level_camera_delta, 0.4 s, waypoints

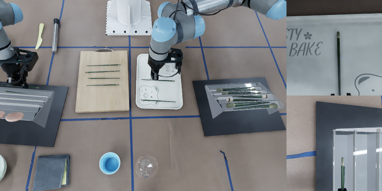R -475 749 368, -2 96 -26, -5 -26 -96, 4. L 92 762 444, -1 100 -1, -3 -1 -100, 22. Camera 808, 5 91 41, 100 -6 0

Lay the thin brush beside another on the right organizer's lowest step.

R500500500500500500496 L506502500501498499499
